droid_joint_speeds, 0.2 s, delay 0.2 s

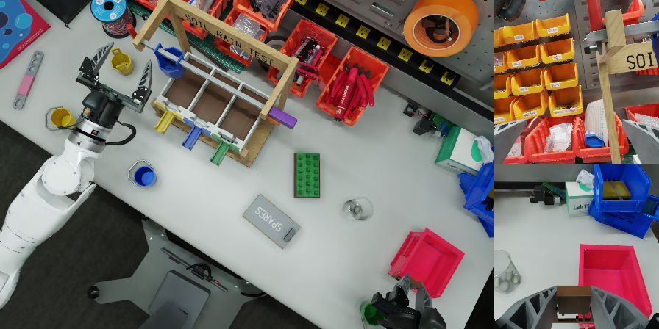R joints -3 0 9 -102 104 41 -23, 544 -455 169, 79 -7 -61, -9 -100 0, 26. L joints 67 -56 -73 -91 -27 5 14, 691 290 212, 98 0 18, 2 -99 -16, 81. Camera 488 -102 921, 16 8 -98, 47 -88 0

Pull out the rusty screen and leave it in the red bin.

[-0.22, -0.32, -0.21, 0.55, -0.20, -0.38, 0.32, 0.85, 0.00, 0.00, 0.00, 0.00, 0.00, 0.00, 0.00, 0.00]
